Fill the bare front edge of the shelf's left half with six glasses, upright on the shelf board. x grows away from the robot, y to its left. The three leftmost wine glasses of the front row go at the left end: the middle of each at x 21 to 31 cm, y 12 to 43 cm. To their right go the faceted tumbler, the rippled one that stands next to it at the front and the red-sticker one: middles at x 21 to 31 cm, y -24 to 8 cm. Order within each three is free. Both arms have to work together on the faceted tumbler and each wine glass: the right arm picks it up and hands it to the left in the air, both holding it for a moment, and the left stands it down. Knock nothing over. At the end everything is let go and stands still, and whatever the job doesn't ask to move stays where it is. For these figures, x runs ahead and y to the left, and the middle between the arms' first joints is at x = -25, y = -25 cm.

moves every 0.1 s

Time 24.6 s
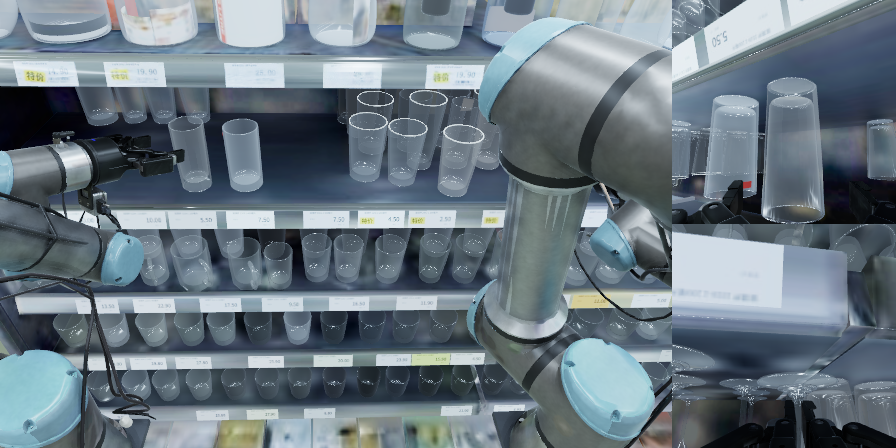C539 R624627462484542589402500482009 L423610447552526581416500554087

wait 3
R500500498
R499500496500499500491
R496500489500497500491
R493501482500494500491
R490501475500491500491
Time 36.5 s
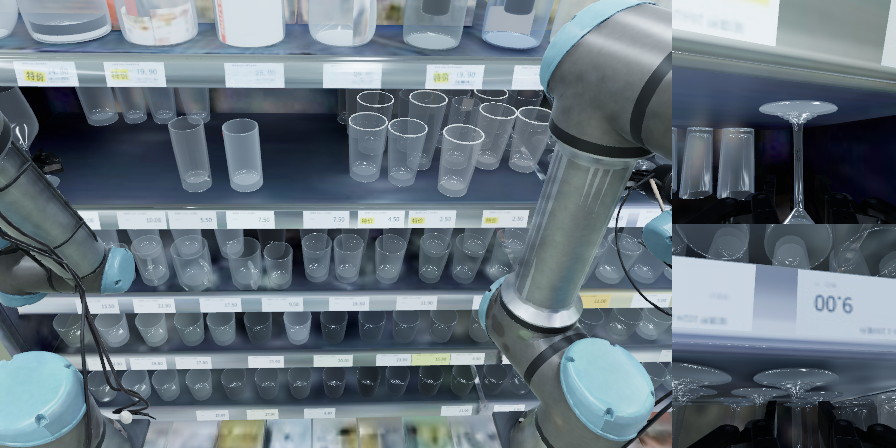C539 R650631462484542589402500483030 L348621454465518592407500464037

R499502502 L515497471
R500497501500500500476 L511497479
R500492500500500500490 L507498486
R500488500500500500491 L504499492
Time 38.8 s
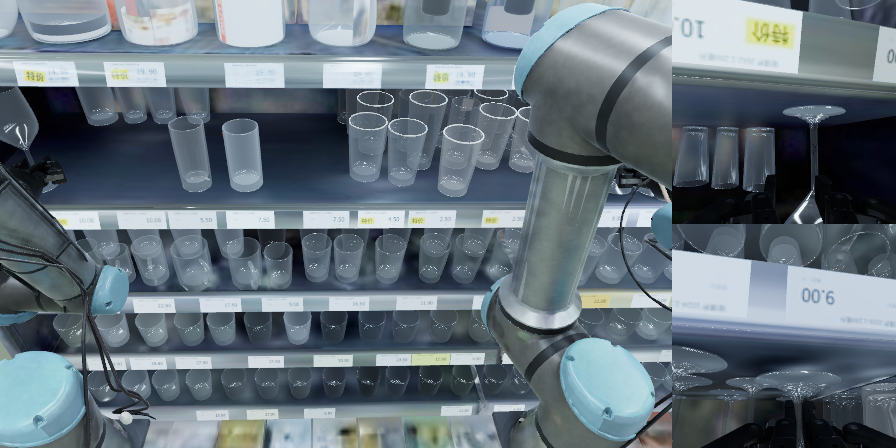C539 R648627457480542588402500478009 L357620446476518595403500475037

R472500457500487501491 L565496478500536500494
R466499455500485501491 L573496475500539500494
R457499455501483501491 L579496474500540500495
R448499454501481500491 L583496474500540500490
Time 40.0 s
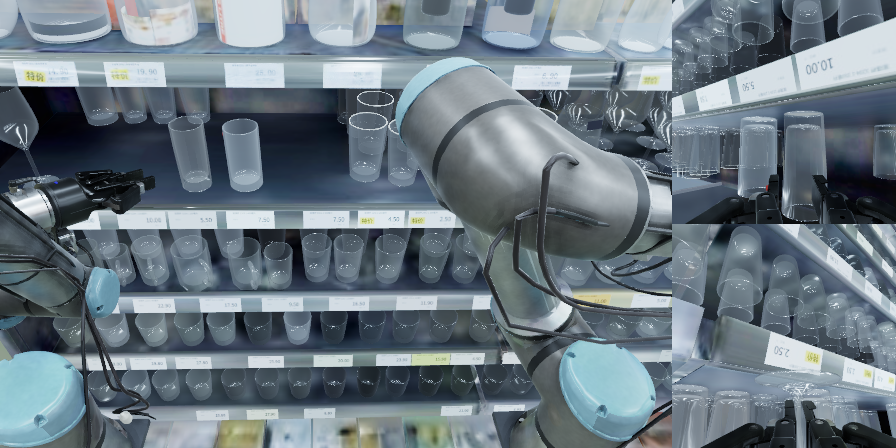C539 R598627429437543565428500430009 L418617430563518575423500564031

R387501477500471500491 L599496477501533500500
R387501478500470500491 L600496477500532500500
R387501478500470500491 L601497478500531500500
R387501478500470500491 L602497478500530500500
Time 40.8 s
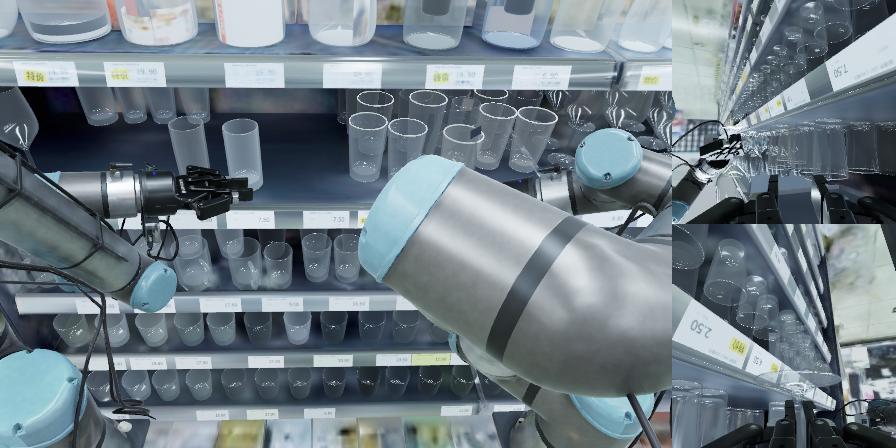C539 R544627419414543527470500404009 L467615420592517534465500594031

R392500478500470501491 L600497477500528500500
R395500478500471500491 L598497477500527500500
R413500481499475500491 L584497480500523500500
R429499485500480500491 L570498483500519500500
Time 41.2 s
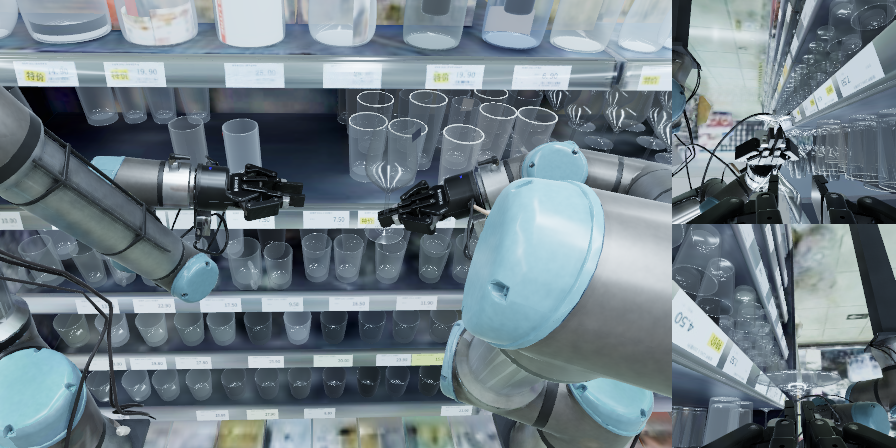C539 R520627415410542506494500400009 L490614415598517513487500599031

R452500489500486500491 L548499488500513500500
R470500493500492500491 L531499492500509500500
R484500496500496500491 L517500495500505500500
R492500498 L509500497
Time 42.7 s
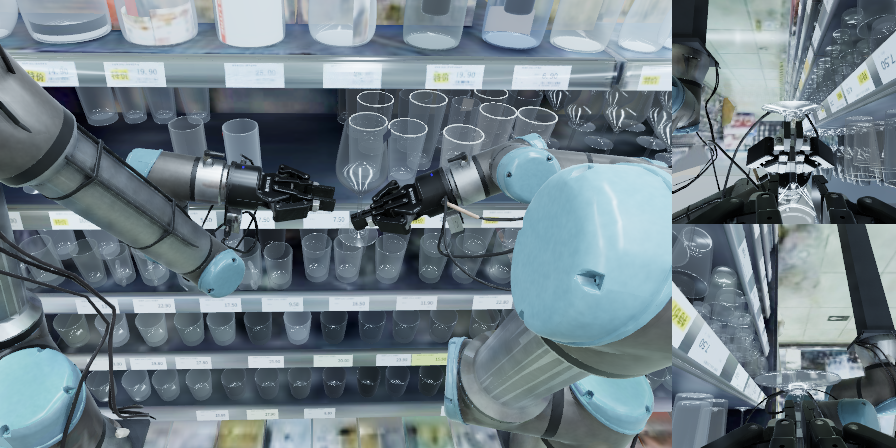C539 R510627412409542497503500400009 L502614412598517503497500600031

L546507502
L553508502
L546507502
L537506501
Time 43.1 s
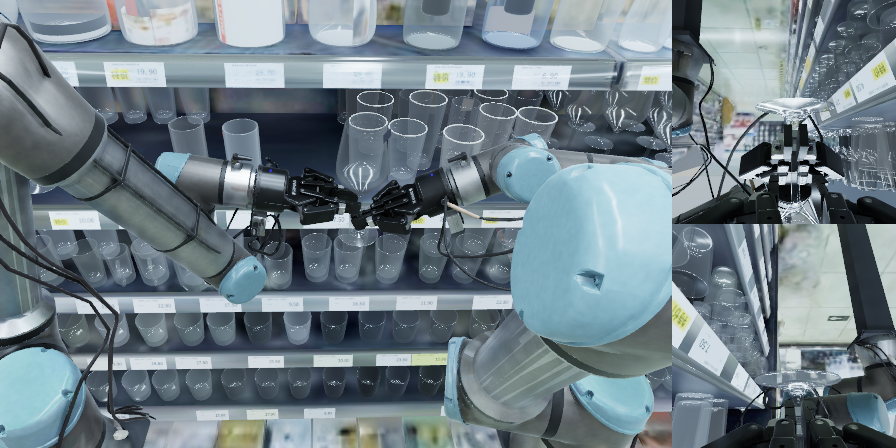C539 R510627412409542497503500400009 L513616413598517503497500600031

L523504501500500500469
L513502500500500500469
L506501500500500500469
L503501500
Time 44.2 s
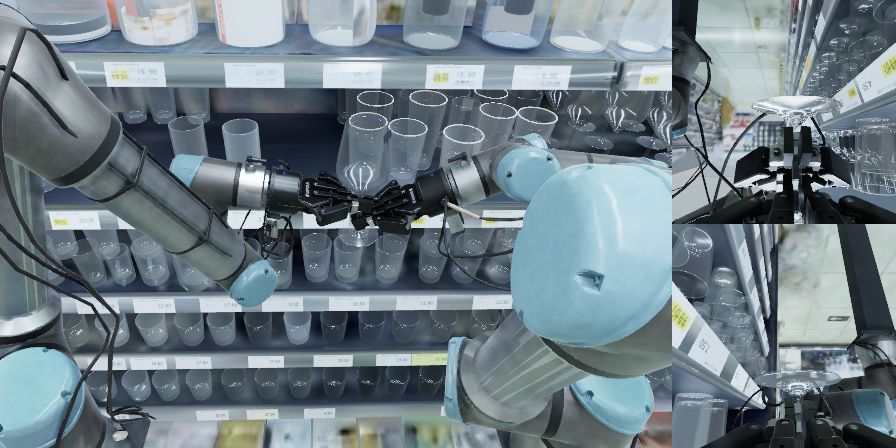C539 R510627412410543497503500400009 L517617413598518504496500600009

R500499500500500500523 L501499500
R500499500500500500523
R500499500500500500523
R503499500500500501515 L497499500
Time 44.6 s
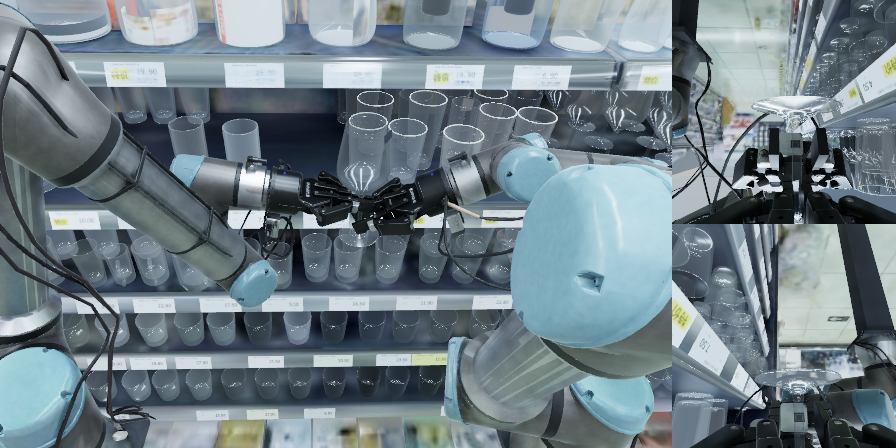C539 R510627412410543497503500400031 L518617413598518503496500600009

R506499501 L493499501
R524499503500502500500 L475499502500496500491
R541499505500504500500 L458500503500493500491
R565499507500508500500 L434500506500489500491
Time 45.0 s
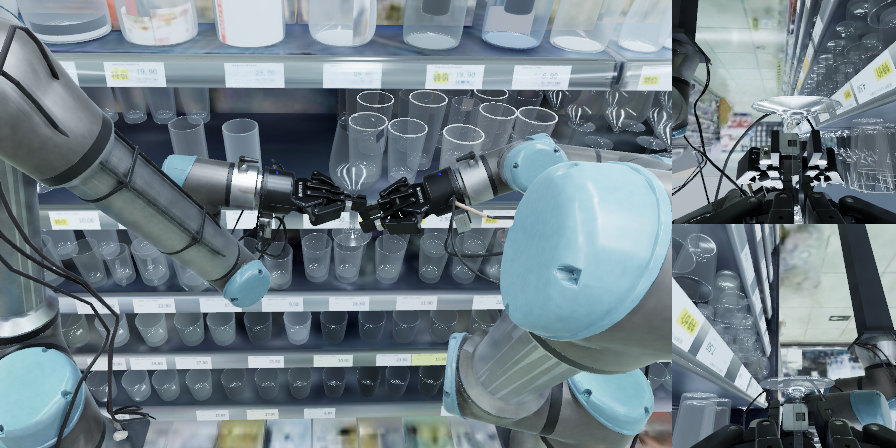C539 R515627413409542498502500400032 L513617413598518506494500600009

R584498510500511500500 L415501508500485500491
R597497512500516500500 L402501511500482500491
R605497513500519500500 L393501512500480500491
R608496515500524501500 L390500515500478500491
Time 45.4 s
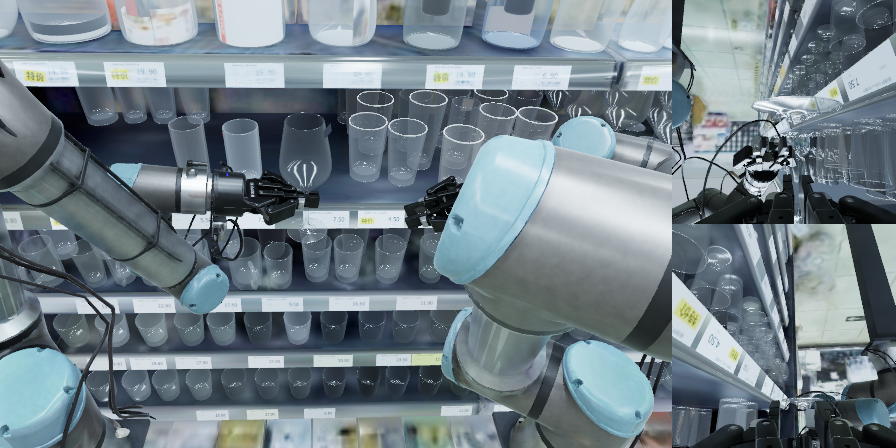C539 R538627417410543509490500401032 L491617416596518520480500598009

R608497516500528501500 L388500516500477500491
R607497517500531501505 L388500518500475500491
R607497518500533500505 L388500519500474500491
R607497519500534500505 L389500520500473500491
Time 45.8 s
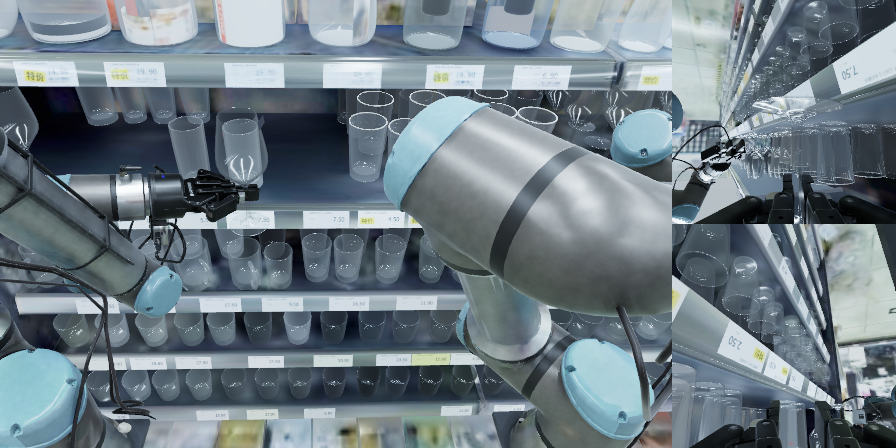C539 R564626421415542532465500406034 L464617421590518539461500592009

R608497519500534500505 L390500521500472500491
R608498519500534500500 L391500522500471500491
R609498518500534500500 L391501522500470500491
R610498518500534500500 L392501523500469500491
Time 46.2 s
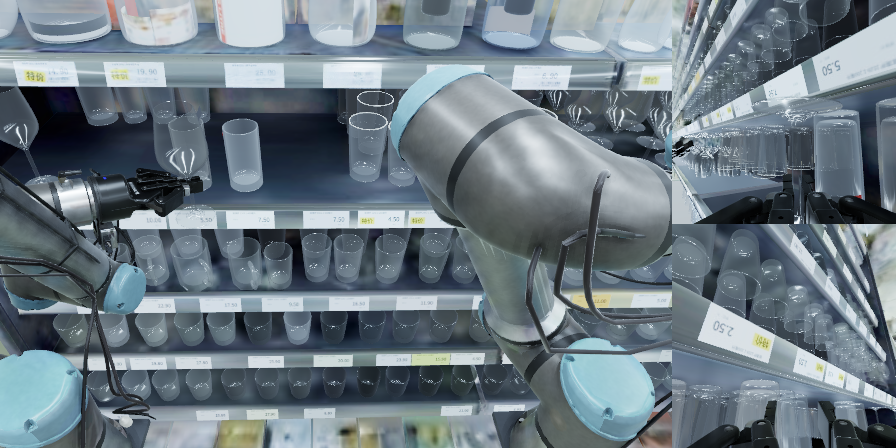C539 R589625426427542554440500420037 L437617427579518559440500580009

R611498519500534500500 L393501524500468500491
R612498518500532500500 L395500526500466500491
R612498518500531500500 L396500528500465500491
R614498517500527500500 L399500531500464500491
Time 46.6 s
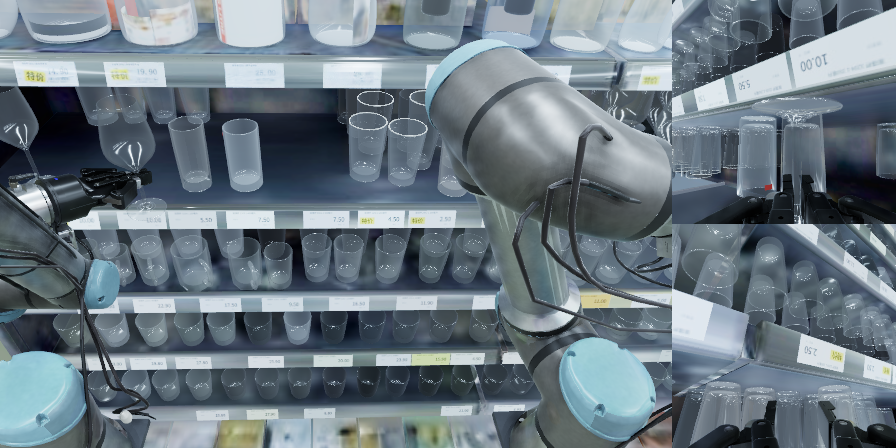C539 R616625431445542572421500439037 L412617433559518579420500560009

R615498517500524500500 L401500534500464500491
R615497516500519500500 L404500540500463500491
R616498515500515500500 L407500545500463500491
R612498519500516500500 L417501553500467500491
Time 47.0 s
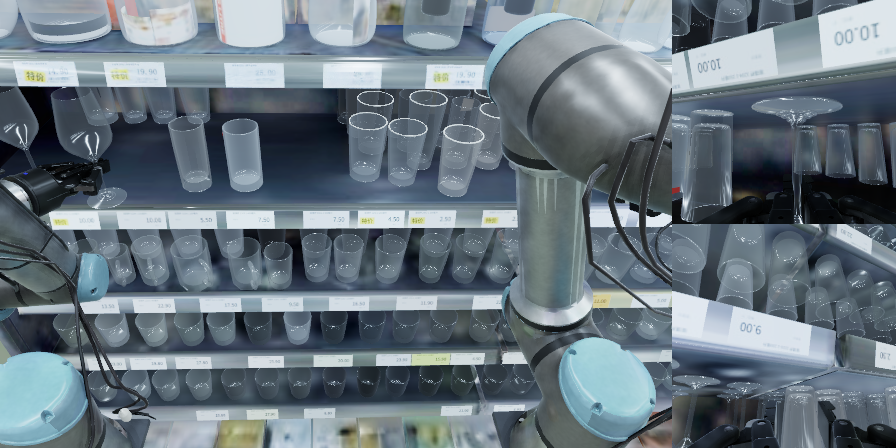C539 R643624435458542580411500454037 L389617443533518593406500533009

R609498523500518500500 L426501559500471500491
R595499528500522501500 L445504553500478500491
R582499531500525501500 L460508546500485500491
R560499528501522501500 L475511531500491500491
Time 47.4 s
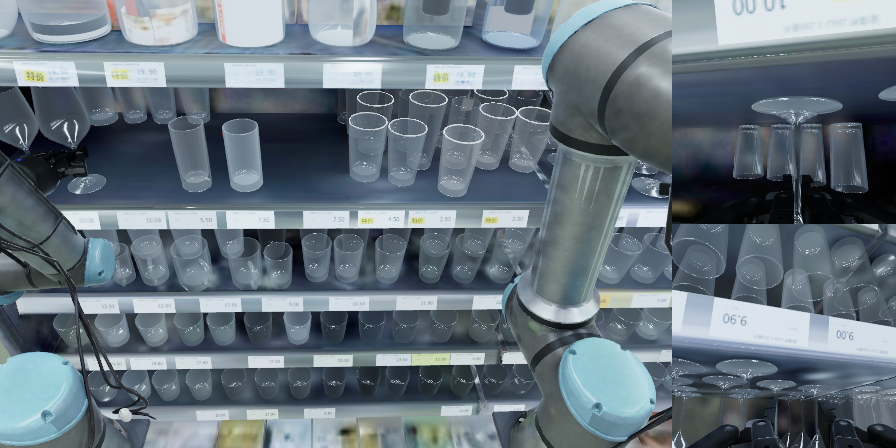C539 R668624441473543586405500470037 L374618455514518597401500514009

R542499523501518501500 L486513519501495500491
R525499516501512500500 L493511510
R514499510501507500500 L496509505
R507500505500504500500 L498506502
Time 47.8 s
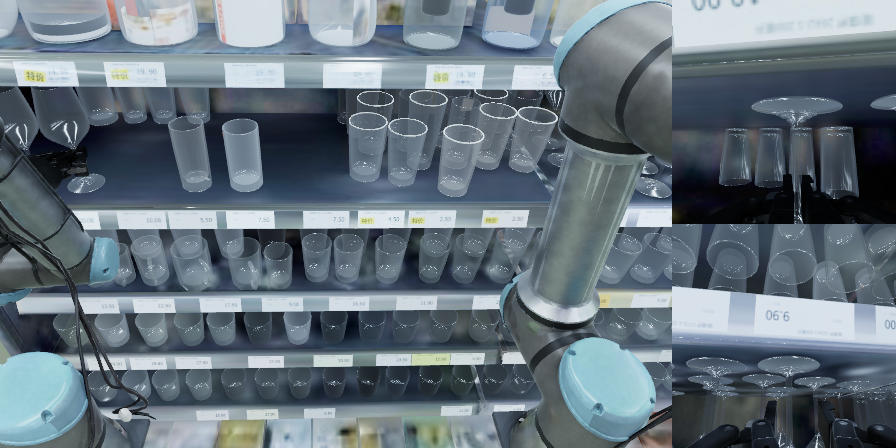C539 R676623446483542589402500481037 L372620459511518598401500511009

R503500503 L499503501
hold
hold
hold
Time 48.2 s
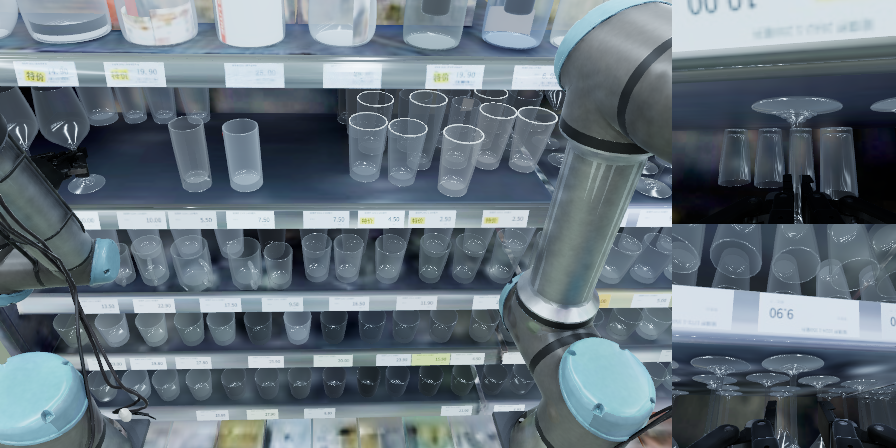C539 R676623446484542589402500483037 L372621459510517598401500511009

hold
hold
hold
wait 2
R499502503 L500501500499500500528
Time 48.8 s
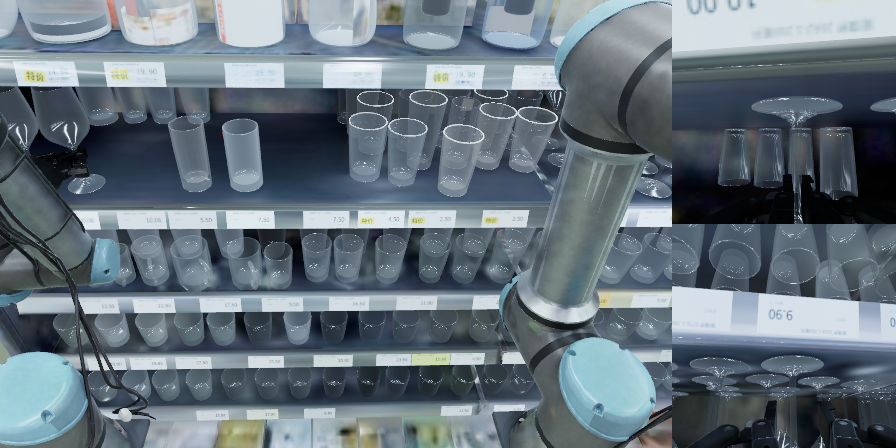C539 R676623446484543589402500483037 L372621459510517598401500511009

R499503506 L500501500499500500528
R496509520 L500501500499500500528
R494515532 L500501500499500500528
R492520543 L500499499500500500517
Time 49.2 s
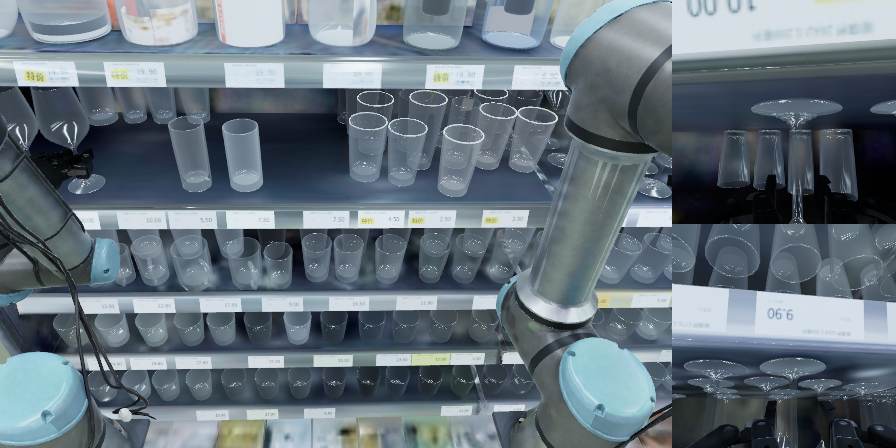C539 R675625450484543589402500482037 L372621459510518598401500511036

R491523550
R492520543 L500499493
R493516535 L499499487
R495510522501500500463 L498498477
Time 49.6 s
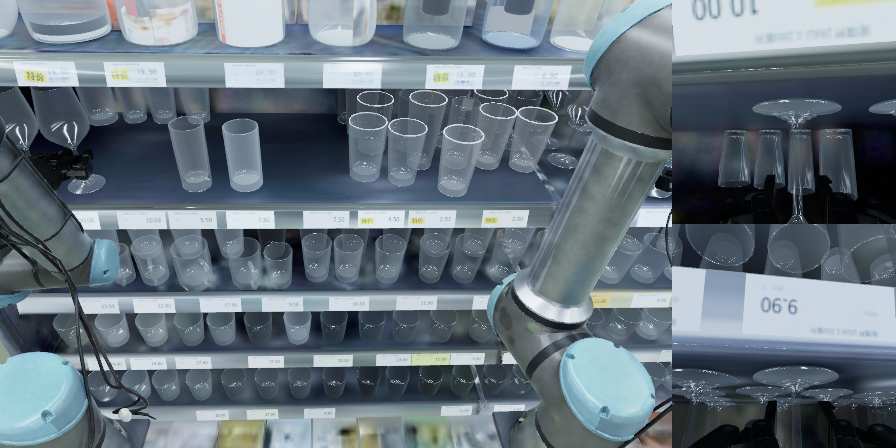C539 R674630460484543589402500482037 L372621458510518598401500510037

R497505512501500500463 L497497468
R499502506501500500463 L496497466
R500501503 L496497467
R500496501500500500476 L497498476
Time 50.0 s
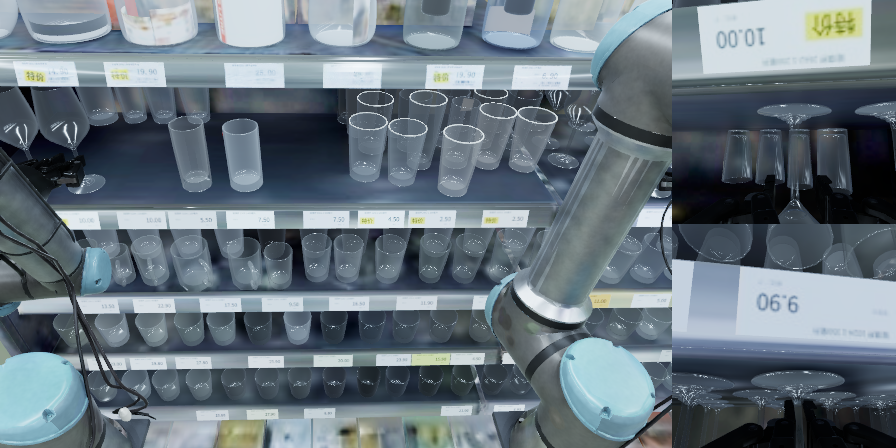C539 R673631463484542589402500482009 L371620450510518598401500510037

R500492501500500500490 L498498484
R500488500500500500492 L499499491
R500484500500500500492 L500499495
R500486500500500500492 L500500498
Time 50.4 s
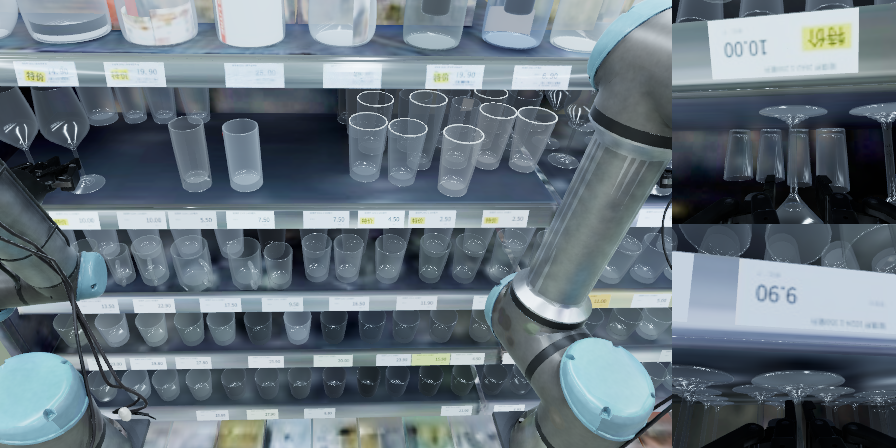C539 R673630463484542589402499482008 L370620447510518598401500510037

R500489500
R501493500
R501495501
R501497501
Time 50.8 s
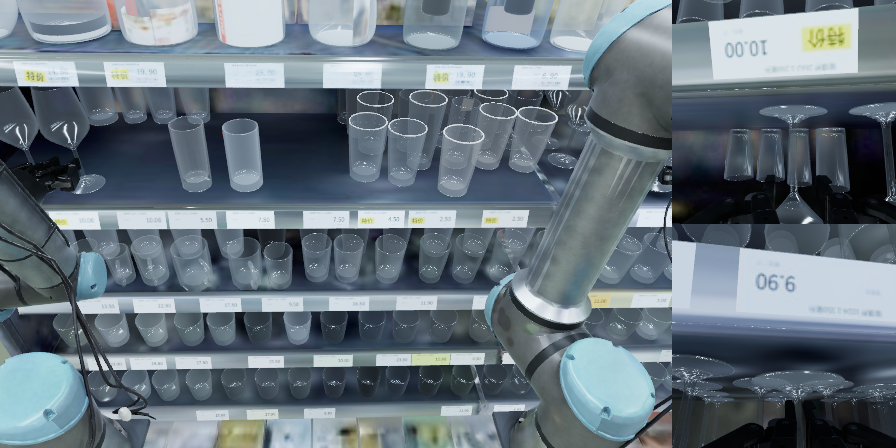C539 R673628463484542589402499482008 L370620447510518598401500511037

R501498501
R500499500
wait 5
R498501497
R497500494
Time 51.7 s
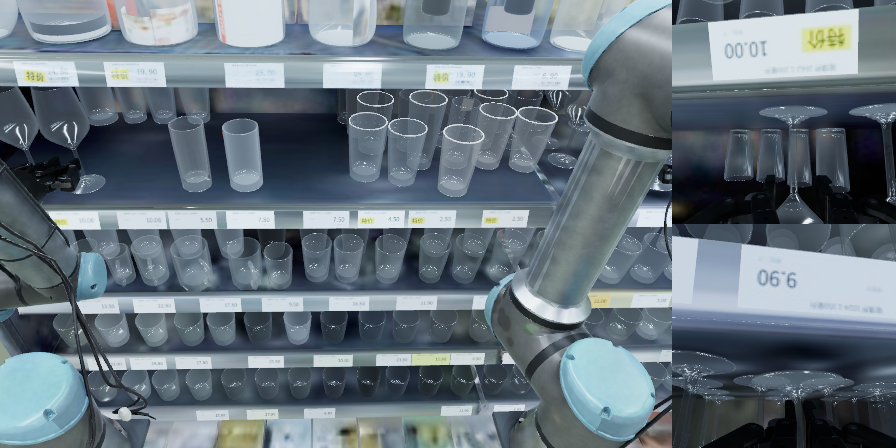C539 R673627462484542589402500482008 L370620447510518598401500511037

R491500482500497500492
R485500470500494500492
R474500458500491500492 L500500499
R465500449500488500492 L501500499
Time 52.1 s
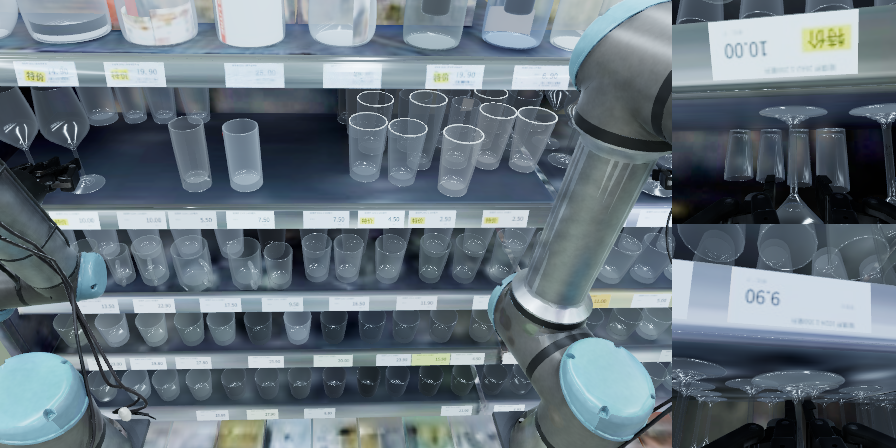C539 R670628456480543588402500478008 L370620447510518598401500511037

R450499446501486500492 L508499493500503500500
R438499445501484500492 L515498488500505500500
R422499447501482500492 L532497476500512500500
R410499450501481501492 L548496466500517500500
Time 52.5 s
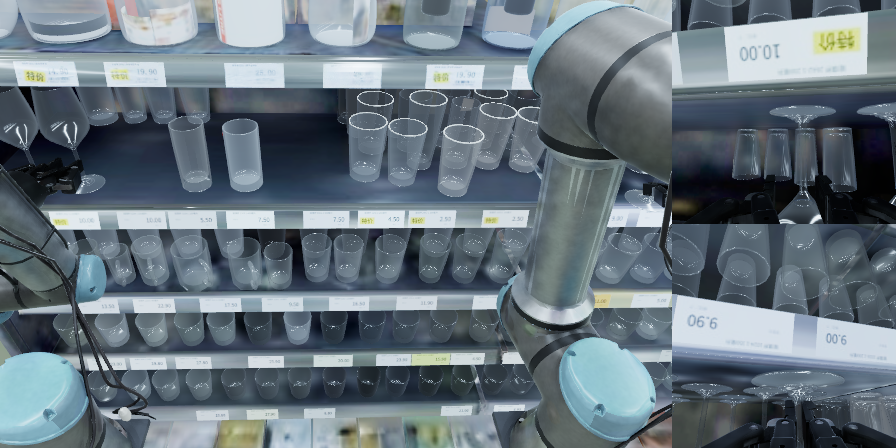C539 R656628443469543585406500466008 L374620445515518597401500515037

R400499457501480501492 L565495462500523500494
R393498462500479501492 L578495460500528500494
R389498469500477500492 L587495464500531500494
R387499473500476500492 L592496468500533500490
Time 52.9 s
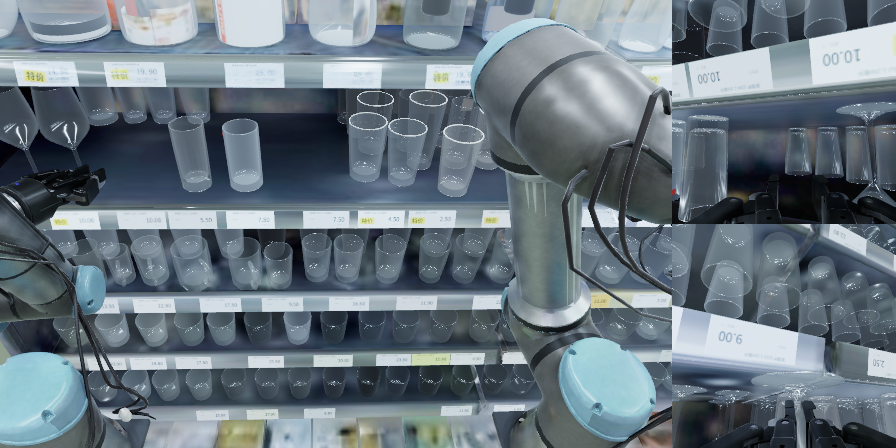C539 R632627434455543579413500450008 L391618436535518592407500536031

R386499477500475500492 L595496472500533500500
R385500479500474500492 L597496475500534500500
R385500480500473501492 L598496477500534500500
R385500481500473501492 L599496478500534500500
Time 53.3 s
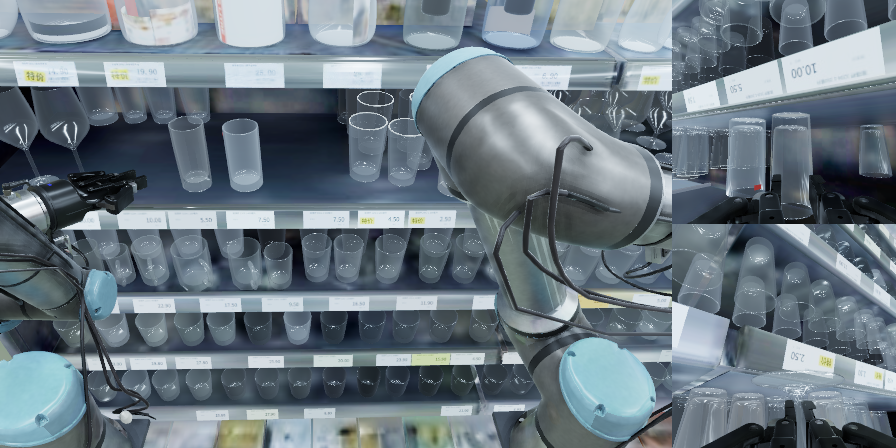C539 R604627429440543567426500433008 L415617430559518579420500560027

R386500482500472501492 L600496478500533500505
R386500482500472500492 L600495479500532500505
R387500481500472500492 L601495479500532500505
R387500480500471500492 L601495479500531500505
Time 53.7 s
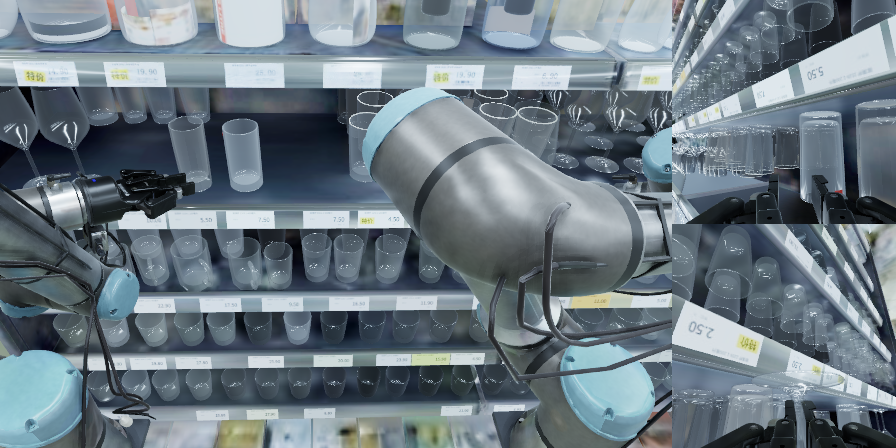C539 R577627425426543551443500418008 L439616425578518560439500579031

R387500479500471500492 L601496478500531500500
R388500479500471501492 L601496478500531500500
R388500478500470500492 L602496478500530500500
R388499478500470501492 L602496477500530500500
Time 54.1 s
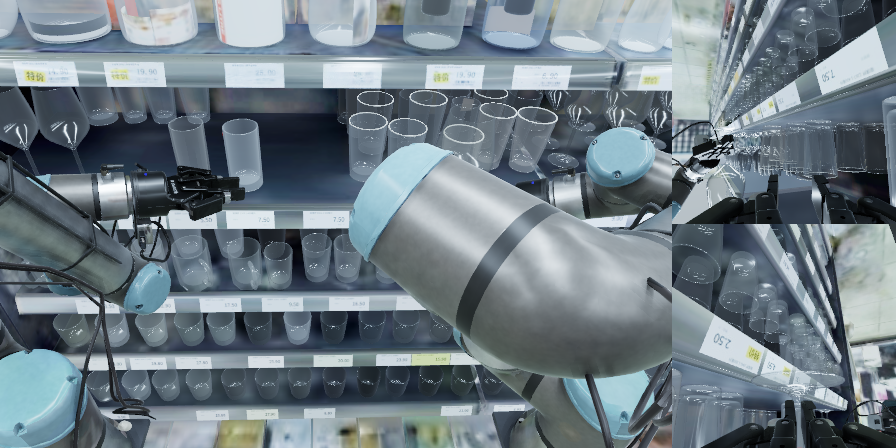C539 R550627420415543532465500406008 L463615420591518538462500592032

R389499478500469501492 L602497477500529500500
R390499478500469501492 L601497477500529500500
R401499479500472501492 L591497479500525500500
R412499481500475500492 L581498481500522500500
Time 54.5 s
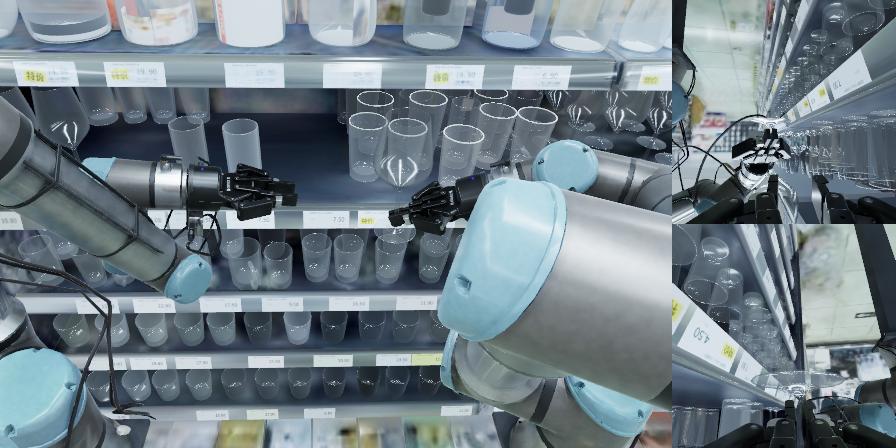C539 R525628415410542510489500401008 L487614415597518516484500599032

R434499486500481500492 L560498486499516500500
R454499490500487500492 L542499490499512500500
R472499494500492500492 L525500494500507500500
R485499497500496500492 L514500496500504500500
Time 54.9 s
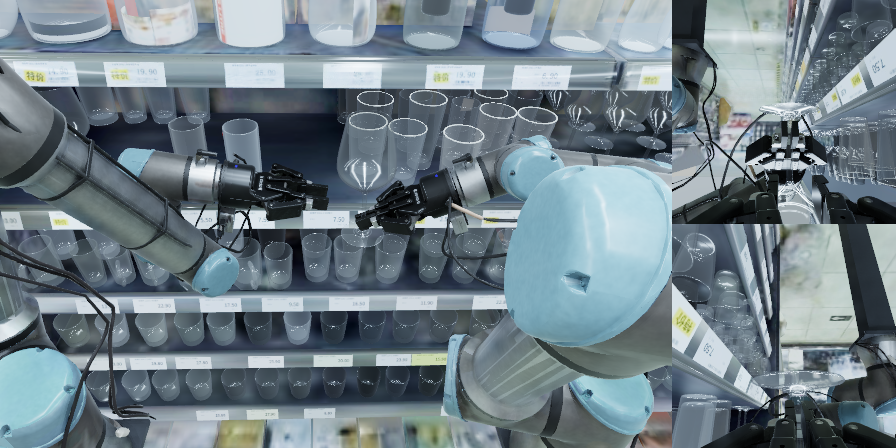C539 R512628413409542498502500400008 L499614413598518505495500600032

R492499499 L507500498
R497499500 L503500499
hold
hold
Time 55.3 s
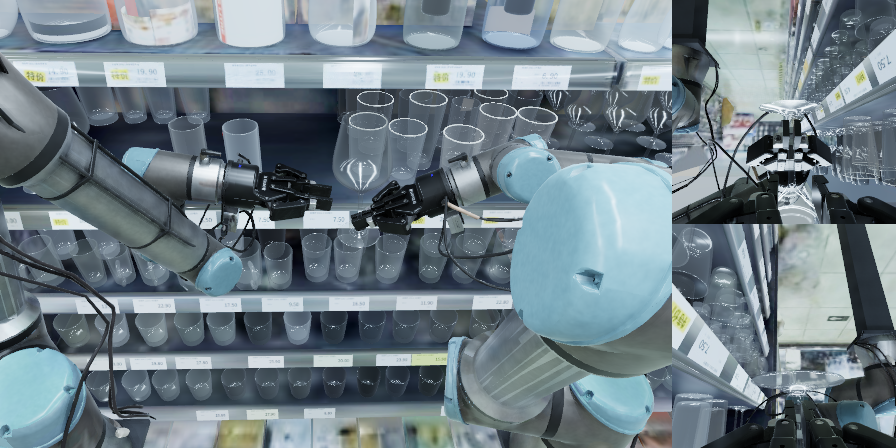C539 R510627412410542497503500400008 L500614412598518504496500600032

hold
L504501500
L508502500
L522504501
L535506502
L546508502
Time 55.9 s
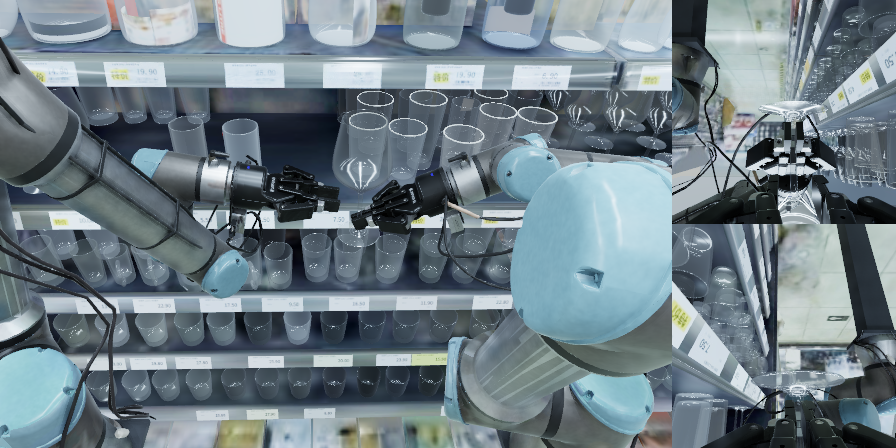C539 R510627413409542497503500400008 L504615412598518503497500600032

L553509502
L546508502
L537507501
L523504501500500500468
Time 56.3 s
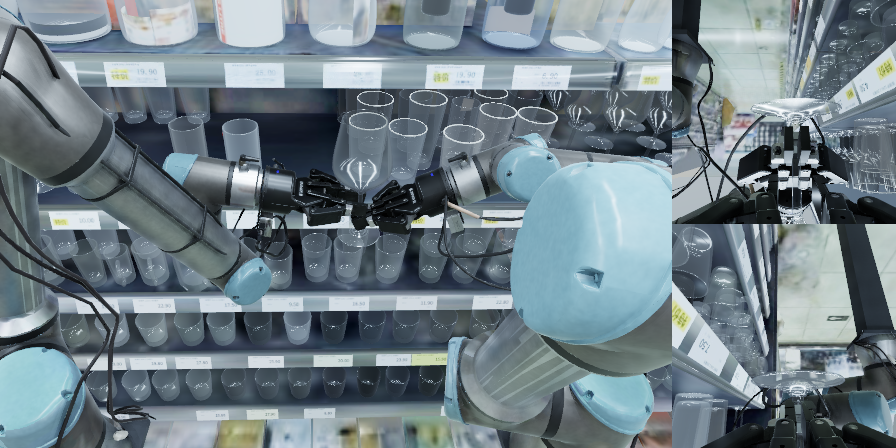C539 R510627412409542497503500400008 L516617413598518503497500600032

L512503501500500500468
L505501501500500500468
L502500501
L501500501500500500483
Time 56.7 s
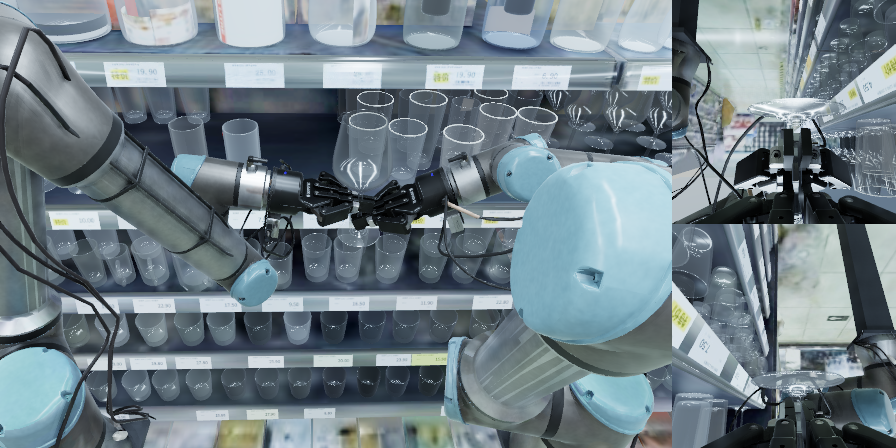C539 R511627413409542497503500400008 L518617413598518503497500600009

L500500500500500500491
L500500500500500500491
L500500499500500500491
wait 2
R499500499500500500523 L500499500
R499499499500500500523 L500498500
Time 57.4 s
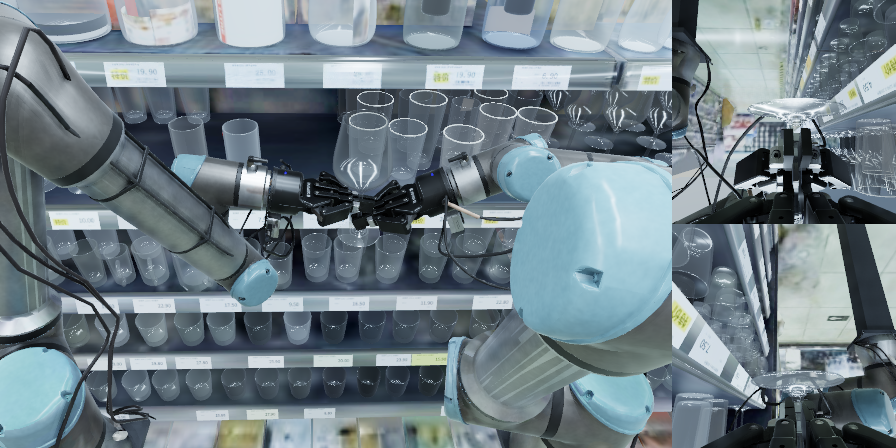C539 R511627413409542497503500400009 L518617413598518503497500600009

R499499499500500500523
R499499499500500500523
R503499500500500500515 L496498500
R506498500 L493498500500499499491
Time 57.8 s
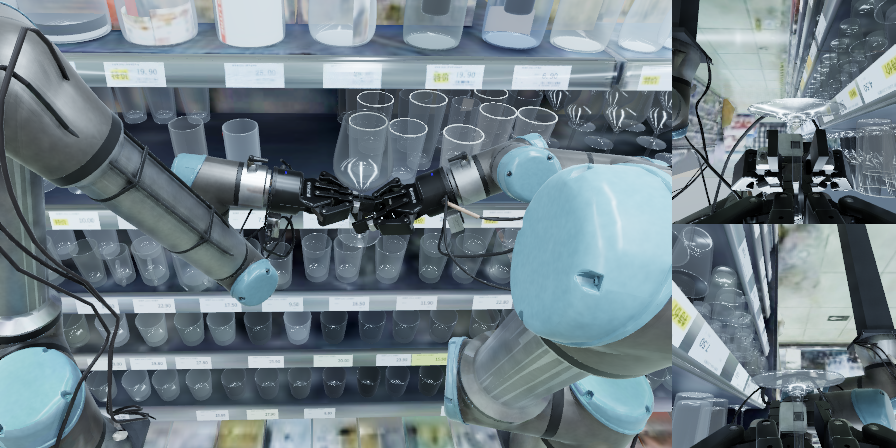C539 R511627412409542497503500400031 L518617413598518503497500600009

R524496502500502501500 L475499501500496500491
R541493503500504501500 L458500503500493500491
R565490507500510501500 L434501506500489500491
R583486510500514501500 L415501508500485500491
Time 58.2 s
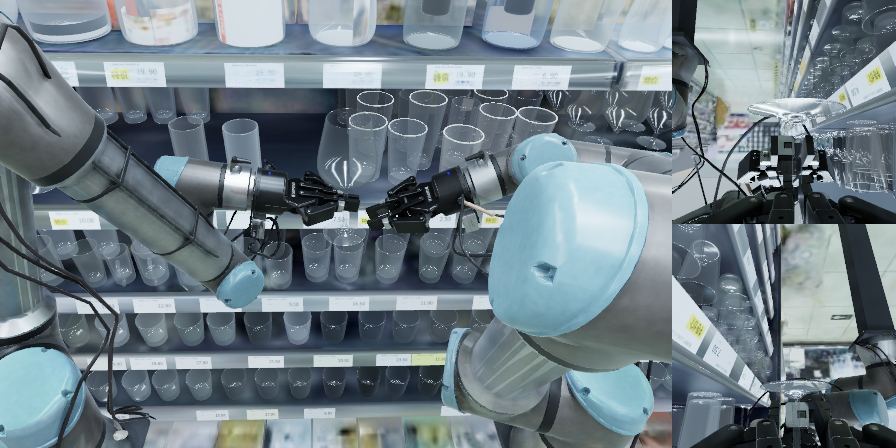C539 R519626414409542500499500400031 L509617414598518508492500600009

R594484515500521502500 L401501510500482500491
R600482519500525502500 L393500512500480500491
R598482526501531502500 L389500513500478500491
R596482531501535502500 L387500515500477500491
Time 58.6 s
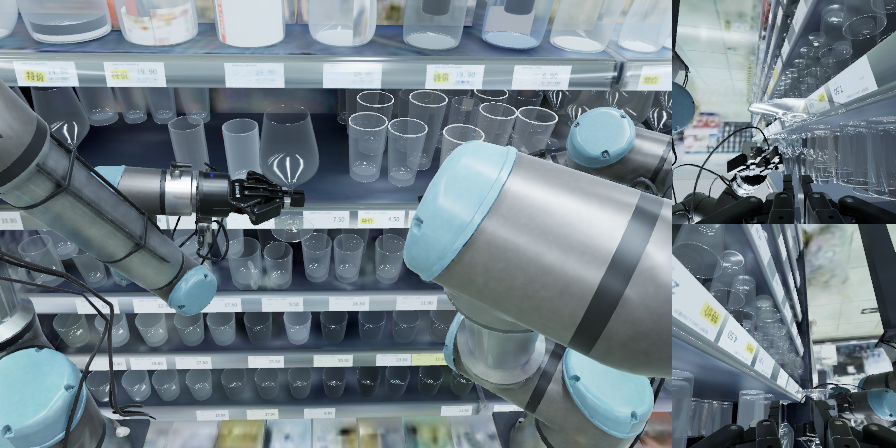C539 R543622418411540519479500402031 L484617417596518523476500597009

R586484537501539502540 L387500516500475500491
R578486541501542502540 L387500518500474499491
R565489543501543502540 L388500519500473499491
R555491544501544502540 L389500521500473500491
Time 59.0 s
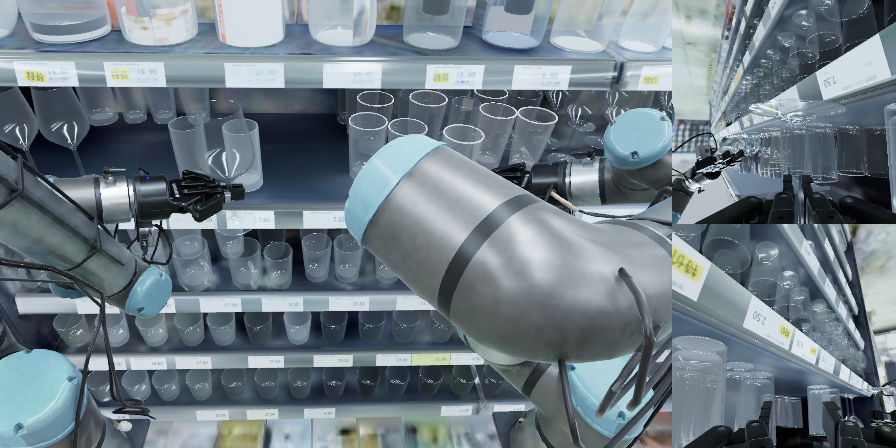C539 R562618428421539548448500415051 L457617422588518543456500590009

R543493542501541501540 L390500523500472500491
R533494540501538501529 L391500525500471500491
R522495534501531501516 L393500529500470500491
R514495528501526501516 L395500533500468500491
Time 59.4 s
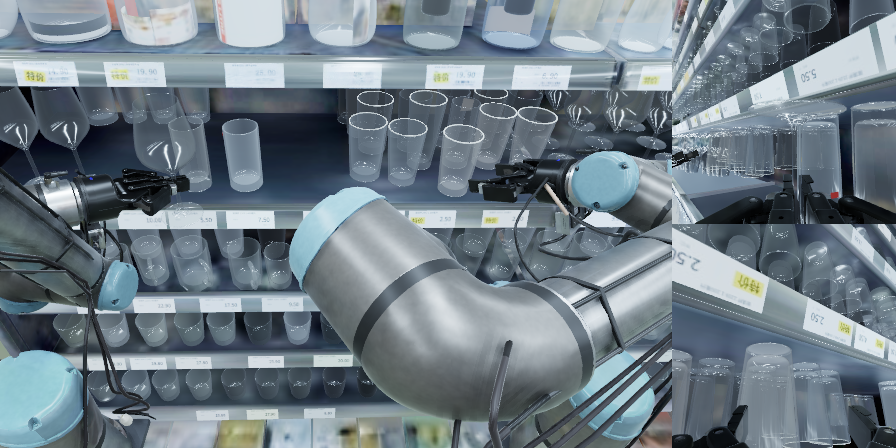C539 R571618438441539571423500436084 L431617428576518563436500577009

R507496520502518501506 L401501542500467500491
R503496513502512501500 L406501550500465500491
R500497507501507501500 L421500564500466500491
R500499504501504501500 L434500574500468500491
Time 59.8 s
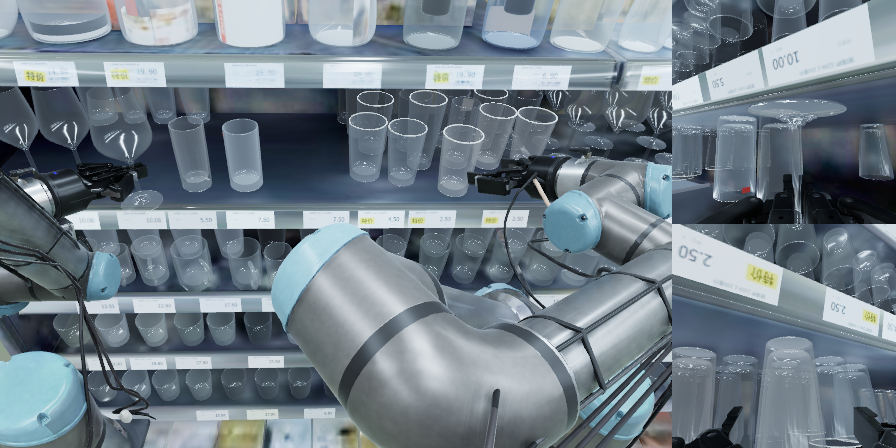C539 R572617442450538578416500446087 L409617440555518581417500556009

L453502573500474500491
L468504568500480500491
L481508550500487500491
L490511534500492500491
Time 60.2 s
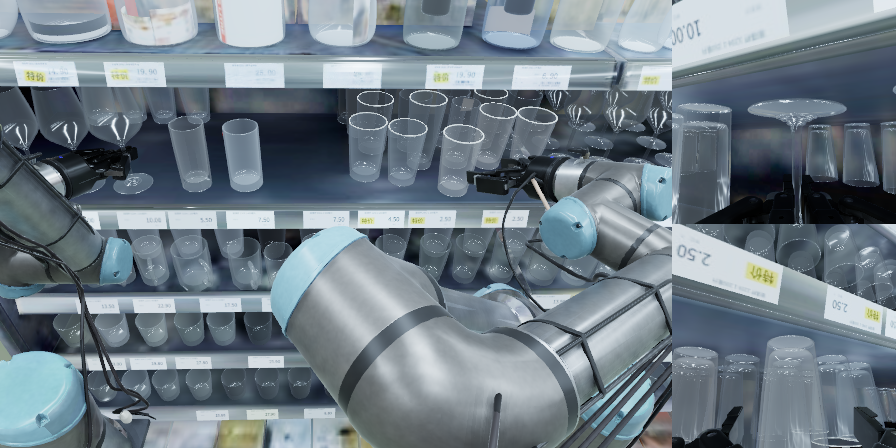C539 R572617442451537579415500447087 L400618456540518590409500540009

L495511519500495500491
L497510510
L498507505
L499505502
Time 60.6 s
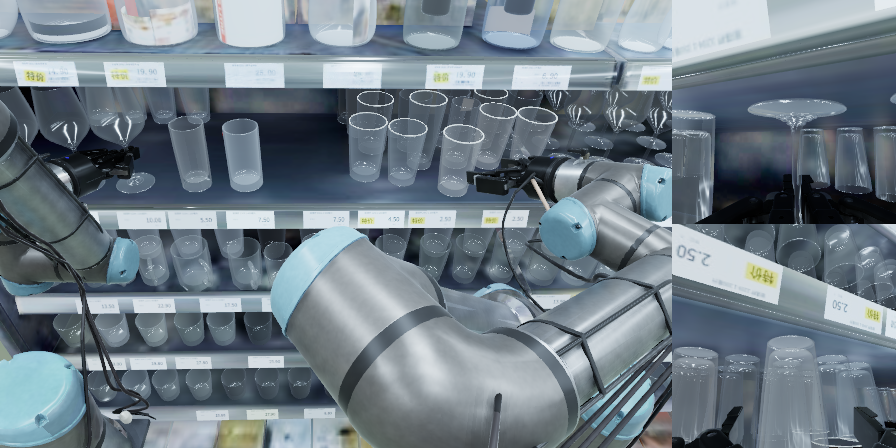C539 R572617442451537579415500447087 L399621460537518591407500538009

L499503501
hold
hold
hold
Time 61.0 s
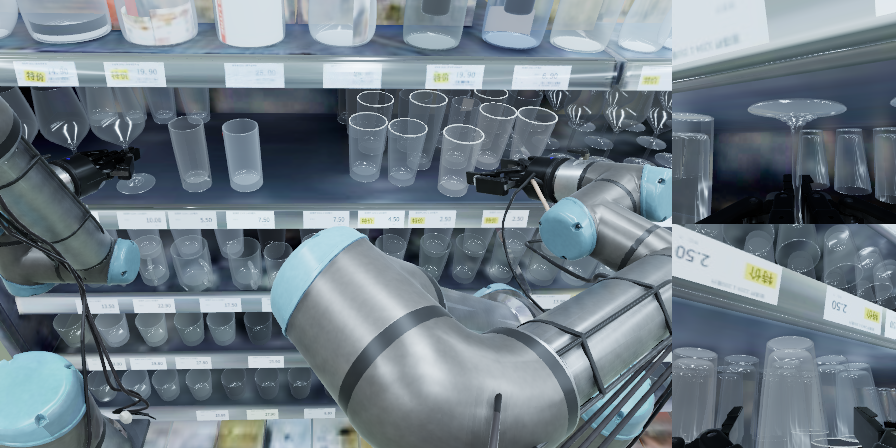C539 R572617442451537579415500447087 L399621460537518591407500537009

hold
R499500502 L500500500500500500528
R498501504 L500500500500500500528
R494505511 L500500500500500500528
